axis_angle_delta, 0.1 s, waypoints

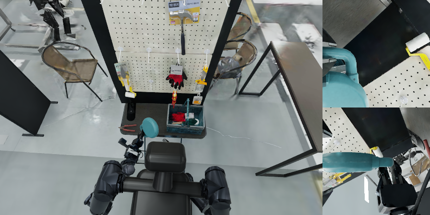R 329 36 238, 78 61 14, -60 67 43, 75. L 423 174 172, 96 -24 -12, -5 -58 82, 18. Camera -101 -5 1374, 53 3 -85, 6 -100 0

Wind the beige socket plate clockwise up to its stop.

right position: 2.3 1.9 0.7; rotation: 0.95 0.19 0.23 2.1; gripper: 7.4
left position: 0.1 -0.1 0.2; rotation: -0.99 -0.09 0.05 0.6; gripper: 0.0
